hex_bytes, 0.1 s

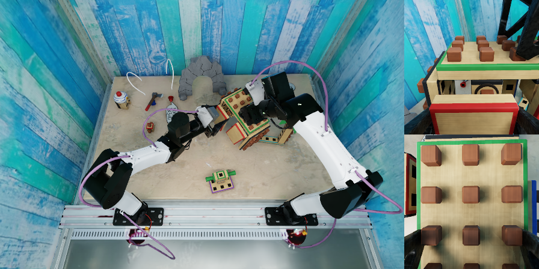R 156 658 476, -36 77 53, 83 1 55, 77. L 56 693 482, 84 2 54, 53 20 -83, 63. Camera 943, -2 87 49, 100 2 0

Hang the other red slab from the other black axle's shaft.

80080080080080080099E8057FA810800800800C10
